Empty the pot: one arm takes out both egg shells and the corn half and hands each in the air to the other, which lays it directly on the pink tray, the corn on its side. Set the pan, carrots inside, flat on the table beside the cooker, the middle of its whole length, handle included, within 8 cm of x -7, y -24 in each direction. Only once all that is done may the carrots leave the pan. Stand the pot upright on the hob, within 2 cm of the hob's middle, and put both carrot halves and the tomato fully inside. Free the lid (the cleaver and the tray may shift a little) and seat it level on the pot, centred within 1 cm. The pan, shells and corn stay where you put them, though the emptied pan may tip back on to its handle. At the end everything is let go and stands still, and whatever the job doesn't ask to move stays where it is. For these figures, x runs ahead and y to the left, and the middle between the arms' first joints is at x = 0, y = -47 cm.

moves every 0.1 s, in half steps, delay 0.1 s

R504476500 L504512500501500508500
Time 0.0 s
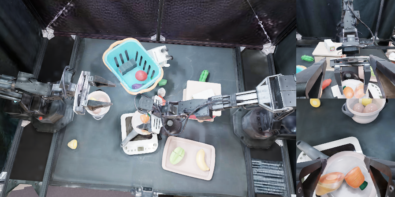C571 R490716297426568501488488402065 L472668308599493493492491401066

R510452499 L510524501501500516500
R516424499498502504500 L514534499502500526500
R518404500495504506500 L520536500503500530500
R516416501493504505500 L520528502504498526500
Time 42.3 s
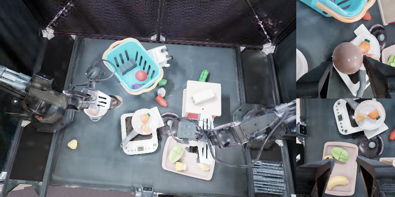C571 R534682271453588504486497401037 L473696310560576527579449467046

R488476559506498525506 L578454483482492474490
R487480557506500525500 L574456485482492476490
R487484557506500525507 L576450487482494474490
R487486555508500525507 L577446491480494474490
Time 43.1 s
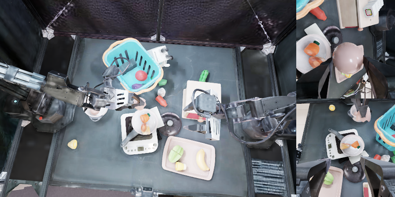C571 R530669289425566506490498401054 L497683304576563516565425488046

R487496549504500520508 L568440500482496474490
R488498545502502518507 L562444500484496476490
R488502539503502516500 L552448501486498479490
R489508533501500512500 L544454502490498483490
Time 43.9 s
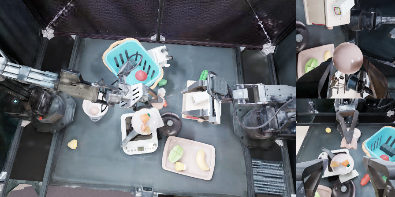C571 R528662299412548506493499400061 L511673302585552509552415502046

R492518517500502502500 L520468506495498489490
R492520517500502502500 L520468506497500490490
R492518519 L520466506495498489490
R492520517498502500500 L518468506497498490490
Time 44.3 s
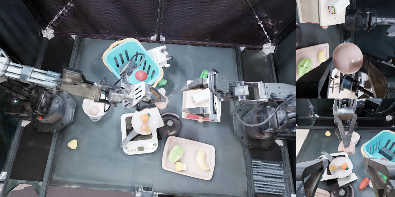C571 R528661300410544506493500400061 L514672302586550508549413505046

R493522513 L512472505499500492490
R493524511 L507476507501500492490
R493524507 L505478509501500494490
R493524509499504494500 L503478508501500494490
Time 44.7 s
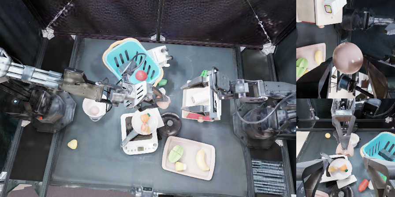C571 R528660301410543506493499400061 L515671302587549508548413506046

R493524507499504494500 L503478506
R493526505499502494500 L503478508
R493526505 L503478508
R493524505 L503478508501500494490
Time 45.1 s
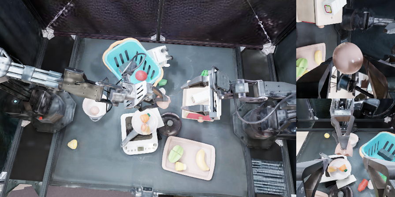C571 R528660301410543506493499400061 L515671302587549508548413506046

R493526505 L503478506
R493524505 L503478506
R493524505 L503478506
R493526507499502494500 L503478508
R493524505 L503478506
R493526505 L503482506
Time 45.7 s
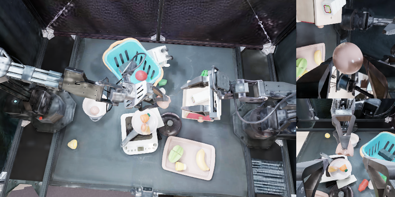C571 R528660301410543506493499400061 L515671302587548508548412506046

R493526507501502494500 L501480506
R493526507501502494500 L501482506
R493526505 L501482506
R493524507 L502484504
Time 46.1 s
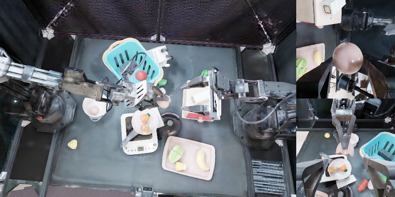C571 R528660301410543506493500400061 L515671302587548508548412506046

R493524505498502496500 L502482504
R495522506 L502482504
R495520506 L502482504
R495520506 L502484504
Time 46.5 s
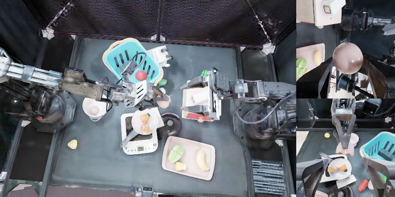C571 R527661301410543506493499400061 L515670302587548508548412506046

R495520506499502494500 L502482504
R495518506 L502484504
R495518506 L502484504
R495514508 L500486504
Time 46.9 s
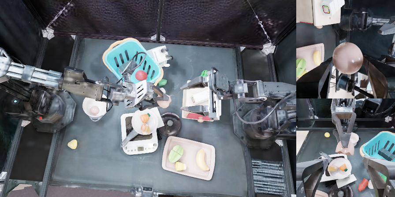C571 R528661301410543506493499400061 L516670302588548508547412506046

R495514506 L500488504
R495514506 L500488504
R493516505 L500490504
R493516505 L500490504
R476528504 L500490504
R458540502 L500490504
R462536500 L500490504
R462532498 L500492504
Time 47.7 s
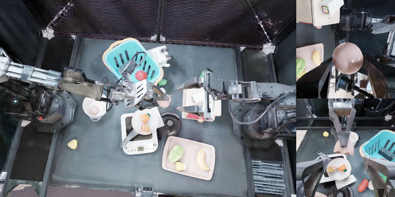C571 R523666302411545507492499400061 L515669302588547508547412506046

R462528498 L502494502
R462524498 L502496502
R468518499
R472514499
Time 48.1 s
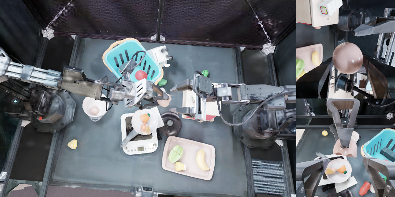C571 R519669302411545507492500400061 L515669303588547508546412506046

R474514500
R476512500
R478510500
R476510500
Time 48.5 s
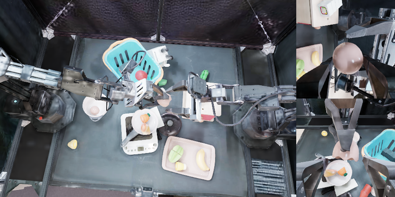C571 R516671303411545507492500400061 L516668303588547508546412506046

R476508500
R482508498
R488504499
R492504497
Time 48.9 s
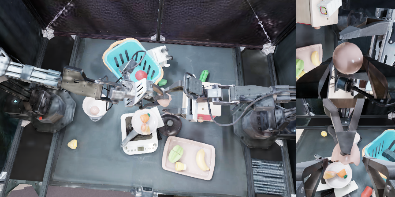C571 R514672303411545507492500400061 L516668303588546508546411506046

R492502499
R492502499
R492502499
R494504499
R494504499
R494504499
R494504499
R494504499
R494502499
R494502499
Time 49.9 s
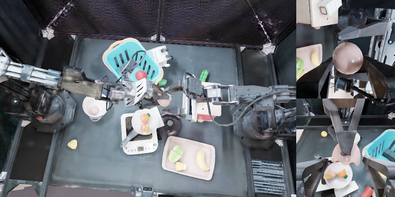C571 R513672303411545507492499400061 L516668303588546508546411506046

R494500499
R494500499
R496500500
R496502500
R496502500
R496500500
R496500500
R496502500
R496500500
R496500500
R496502500
R496500500
R496498502
R493490505
R493492505500500500460
R496496504500500500460
R498500504500502500460
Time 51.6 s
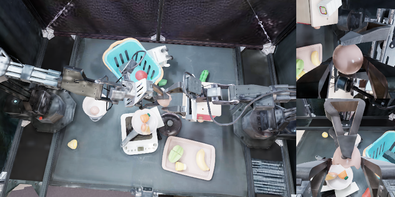C571 R513671303411545506492499400044 L516668302588546508546411506046

R496500504500502500460
R496500504500502500460
R496500504498500500460
R496500504
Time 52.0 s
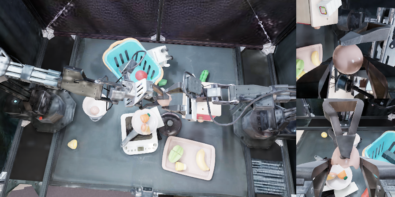C571 R513671303411545507492500400044 L516668303588546508546411505046

R498502502
L498500498500500500514
R496500502 L500500498500500500514
R496502502 L498500500500500500512
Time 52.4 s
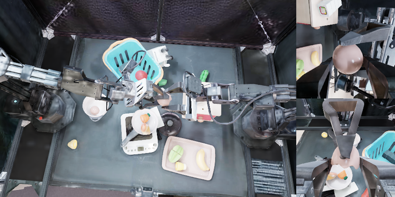C571 R513671303411545506492499400044 L516668303588546508546411505057

R496502502 L500500500
R498502502 L478490498
R498502502 L454478494
R514494499 L430490501503500510500
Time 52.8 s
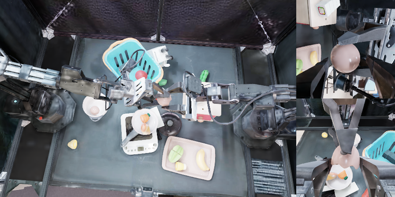C571 R513671303411545506492499400044 L513664303589545509544411506058

R532488497500500498490 L417514506506500519500
R539486496 L425528507506500523500
R540510484499500484490 L432548516507502529500
R535530471499498472490 L438564522509502533500
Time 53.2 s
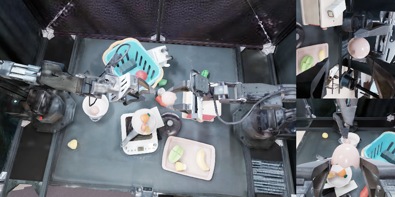C571 R518668302412547507492499400044 L500664305584553511553415502058

R529534467501496470490 L448568523509500533500
R523530466503494470490 L447570531509498533494
R521530466503496468490 L443574533511500535494
R517528467501496470490 L447568529509500533500
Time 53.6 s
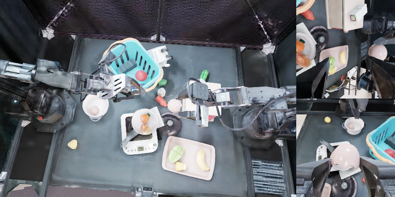C571 R523673296422562505495501400044 L492673310574565514566425496053

R517534467501496470490 L447570531511498535500
R519538466501496468490 L443572533511498537500
R517534467501496470490 L445568529511500533500
R519538466501496468490 L439566524507502535500
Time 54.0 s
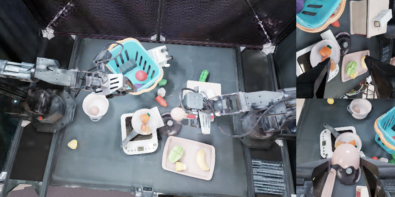C571 R527679290435576503498502400044 L483681316562576519578438492053

R522542462499498466490 L432568522506504539500
R521540464499496470490 L438562518505502535500
R526544462501496468490 L433560512501506536500
R528552456501496466490 L425560505498510538500
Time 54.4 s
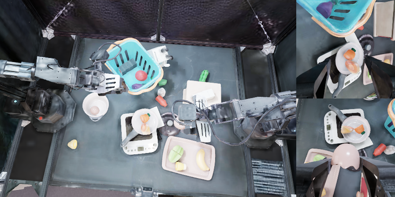C571 R531686284450586502500502400044 L474689319548585520588453487053

R524546460501496470490 L433552504499506534500
R528550460501496472490 L436548500497506532500
R530552459501498472490 L432548496495510534500
R532556455501498470490 L432548496495510534500
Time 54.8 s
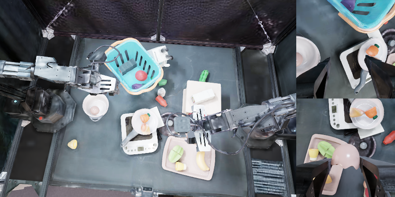C571 R536694277466594501503502400044 L464694319534592517593469481053

R534560455501496470490 L432542494493508531500
R534560455501496472490 L433538490491510531500
R538564455501498472490 L431538488489512531500
R529546469500498478490 L449532489492508523500
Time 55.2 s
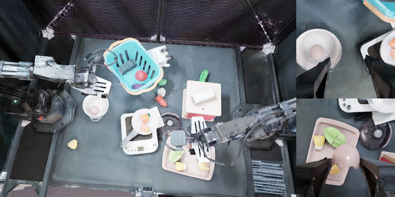C571 R542704269481598500506501400044 L454699318521597511595482475053

R531552471500498478490 L449538489492506523500
R533562469502498476490 L441548486491510527500
R538568463502498474490 L435552486489510529500
R535570471502498478490 L451562489492506523500
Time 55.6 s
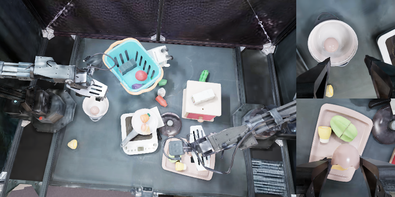C571 R546713262493600500508500400044 L446704316510599506595492469053

R530568483501498484490 L467568493494502518500
R521554494501500488490 L478560496497500512500
R516548497501500492490 L482542496499500510500
R514542501 L484526497499498510500
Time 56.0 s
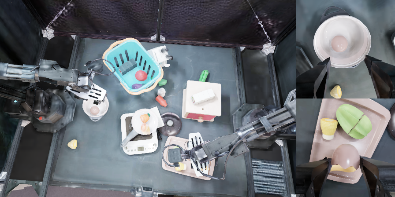C571 R548721260499600500509500400044 L444711316507600505595495468053

R512538501 L484520497499498510500
R512528501 L484518497499500508500
R512526503 L486516497499500508500
R512526503 L486516497499498508500
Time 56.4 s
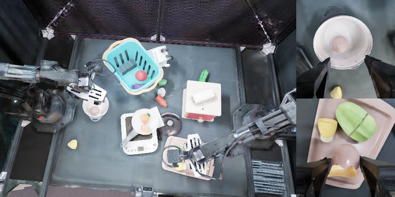C571 R548726260499600500509500400044 L444711316506600505595495468053

R512526505 L486516497499498508500
R512526503 L486516497499500508500
R512526505 L486516497499500508500
R512522505 L486516497499498508500
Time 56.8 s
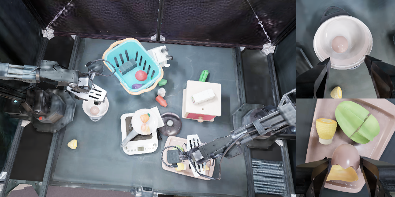C571 R548729259499600500509500400044 L444711316506600505595495468053

R512516505 L486516497499498508500
R512510503 L486516497499500508500
R514510505 L486516497499500508500
R512508505 L486516497499498508500
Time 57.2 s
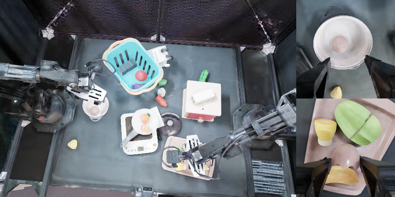C571 R548730259499600500509500400044 L444711316506600505595495468053

R514508505 L486516497499498508500
R512508505 L486516497499498508500
R512508505 L486516497499500508500
R512508505 L486516497499500508500
R512508505 L486516497499498508500
R512508505 L486516497499498508500
R512508505 L486516497499498508500
R514508503 L486516497499500508500
R510506503 L486516497499500508500
R506502503 L486516497499498508500
R504502500 L486516497499498508500
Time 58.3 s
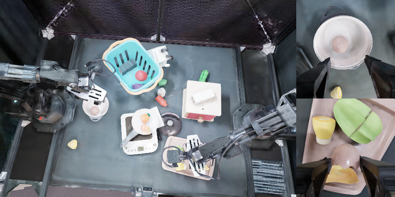C571 R549731260501600500509500400044 L444711316506600505595495468053

R504502500 L486516497499500508500
R504502500 L486516497499500508500
R504500500 L486516497499498508500
R504500500 L486516497499498508500
R504500502 L486516497499498508500
R504502500 L486516497499500508500
R504502500 L486516497499500508500
R504500500 L486516497499498508500
L486516497499498508500
L486516497499500508500
R504502502500502498514 L484522497497498510500
R504500502500502500512 L482528494495496512500
R504502502500502500510 L480532494495496514500
L480532494495496514500
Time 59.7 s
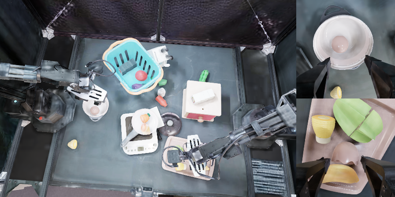C571 R550731260501600500508500400054 L443712316505600503595496469053

L481534492493496513500
L479534492493494515500
L478534494493494515500
L478532494495496514500
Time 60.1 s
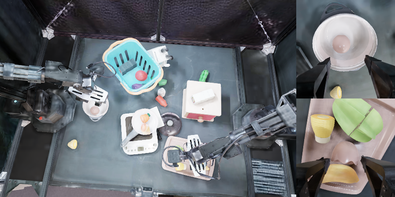C571 R550731260501600500508500400054 L443715315501600500596499470053

L480532494495496512500
L479532492495496512500
L478532494495496514500
L479532492495496514500
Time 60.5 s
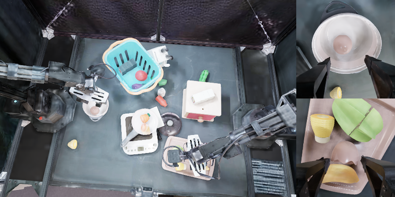C571 R550731260501600500508500400054 L442718315499600498596501472053

L478532494493494513500
L479530492493494513500
L478530494495494512500
L477532492495496514500
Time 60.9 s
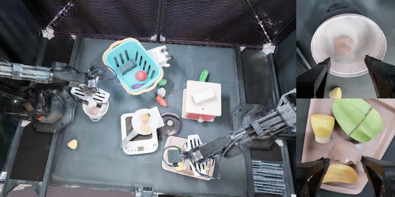C571 R550731260501600500508500400054 L442721314496600496596503473053

L477530492495496512500
R500496500 L476530494495496512500
R498490500 L478530494495496510500
R498486500 L478530494495496510500
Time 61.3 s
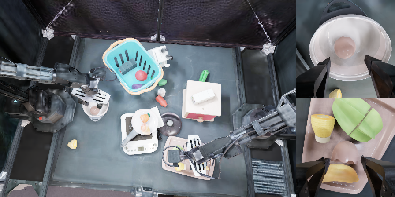C571 R550731260501600500508500400054 L441724314494600494596505474053

R498484498 L478530494497496510500
R494482497 L479530492497498510500
R492480497 L479530492497498510500
R492480495 L477530492497498510500
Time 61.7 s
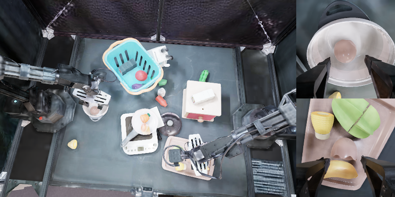C571 R551729260502600500508500400054 L441727314493600493597505475053

R492482497 L479526492497498510500
R490482497 L478526494497498510500
R490480495 L478524494497498510500
R492478497 L479524492497498508500
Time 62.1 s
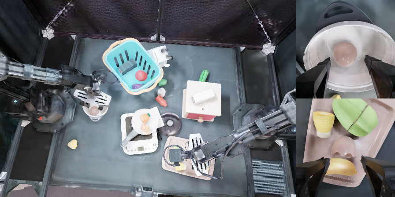C571 R551726260502600501508500400054 L441730314492599493597506475053

R492476497 L477526492497498508500
R492476497 L478526494497498508500
R492476495 L476526494497498508500
R490478495 L478524494497496508500
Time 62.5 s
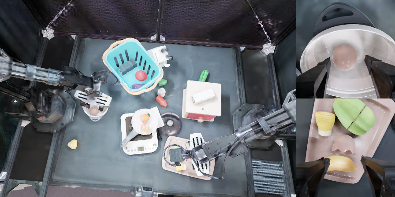C571 R551723261502600501508500400054 L441732313492599493597506475053

R490482495 L476522494499496508500
R492480497 L476518494499498508500
R492480495 L476514494499498508500
R492478495 L476512494497498510500
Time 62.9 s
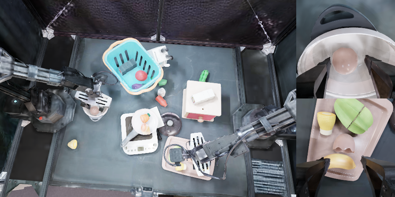C571 R551721260502600501508500400054 L441733314493599493597505475053

R492478497 L476512494497498510500
R492476497 L479512492497498508500
R490476495 L478510494499498508500
R490478495 L478510494499498508500
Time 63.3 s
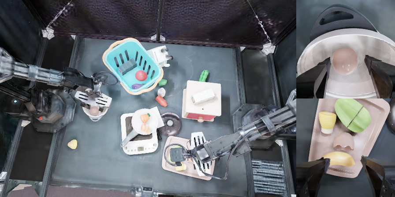C571 R551718261502600501508500400054 L441733313492599493597506475053

R492486497 L478510494499498508460
R492490495 L478510494497498508460
R492492495 L478510494497496508460
R492492495 L478510494497498508460
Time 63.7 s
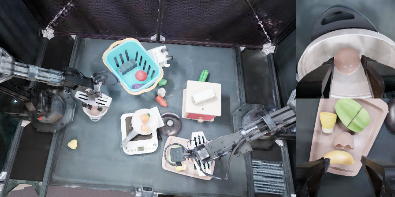C571 R551717261502600501508500400054 L441733313492599493597506475040

R492494495 L478510494499498508460
R492494495 L478510494499498508490
R492494495 L478510494499498508490
R492494495 L478510494497498508490
R492494497 L478510494497496508490
R492494495 L479510492497496508490
R494496497 L478510494499498508490
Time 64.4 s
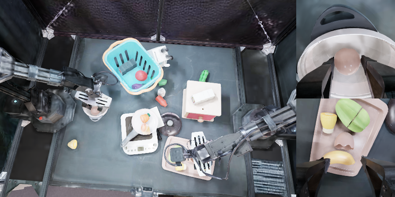C571 R550716260501600500508500400054 L441733313492599493597506475040

R494498497 L478510494499498508490
R494498497 L478510494499498508490
R494498497 L478510494497498508490
R494498497 L478510494497496508490
R494498497 L479510492497496508490
R496498500 L478510494499498508490
L478510494499498508490
L478510494499498508490
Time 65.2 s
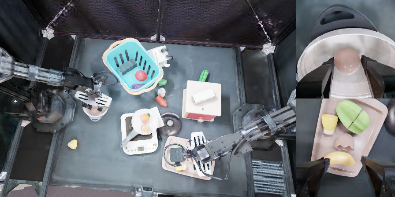C571 R550716260501600500508500400054 L441733314492599493597506475040

L478510494497498508490
L478510494497496508490
R500476502 L480490494497496508490
R500454502 L482470496499498508490
R490428519501500514500 L484438497499498508490
R479412536499504530500 L492418499499496506490
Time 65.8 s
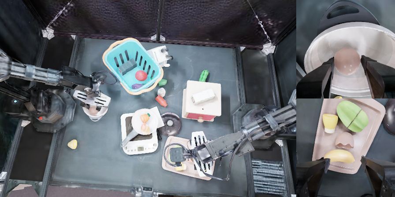C571 R550710260500600500508500400054 L439728313490599492596507474040

R471408552500506540500 L506400497498496500490
R466414561500508542500 L518390498498496496490
R472432560500506538500 L543416492497496486490
R479444554501506532500 L559446487496494480490
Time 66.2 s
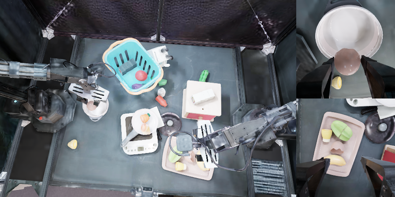C571 R544694269475597499504501400054 L443710313496600492597502474040

R484454547501504528500 L566468484494496477490
R482460546501504528500 L572476483494496473490
R479462548501504528500 L578480481495498471490
R482466545502504526500 L572484481494498473490
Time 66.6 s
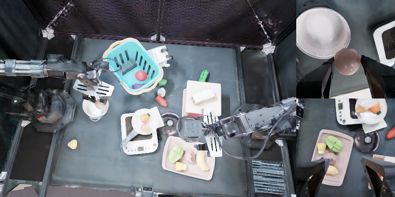C571 R540684276457590500502501400054 L456704312514599490596484477040

R482470545502504526500 L576486481494498473490
R480470546503504528500 L578486479492498473490
R480474544504504526500 L574486479494498475490
R480478544502506526505 L574484481494498473490
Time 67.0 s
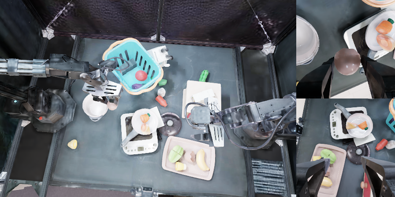C571 R537677283442581501499501400054 L469700310531594488592467479040

R480478546502506526505 L578484479495498471490
R480480544502504526500 L574484481494498473490
R480482544502504526500 L572476481494498473490
R478484544502504526500 L572470481495498471490
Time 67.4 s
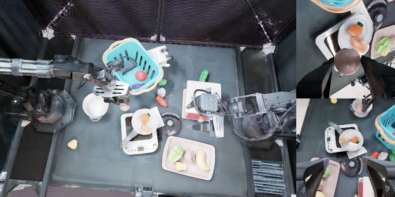C571 R533671290428570503497501400058 L482696308547587487585452482040

R480486540502504524500 L568468484494498473490
R480486540500506526505 L568464482494498473490
R480488540500506526505 L570460484495496471490
R480490540500504524500 L566460484494498473490
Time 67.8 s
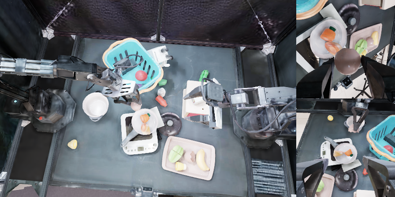C571 R530666296417556505494500400062 L493689306562578486576437485040

R483494535500504520500 L564456486495496471490
R485498529499504516500 L566450486495494469490
R488500523499504512500 L559454487495496471490
R492506517499502506500 L553454487494496475490
